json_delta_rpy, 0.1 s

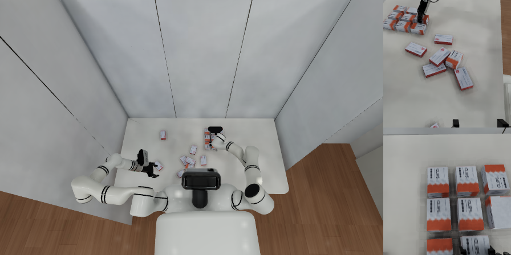R 471 -129 34, 34 0 -94, -2 -100 0, 32. L 241 267 159, 11 -53 -84, -98 -20 0, 59. Camera -159 16 1396, 50 2 -87, -1 -100 -2

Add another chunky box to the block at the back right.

{"right": {"position": {"x": 0.1, "y": 0.1, "z": -1.7}, "grip": 0.35}, "left": {"grip": 1.00}}
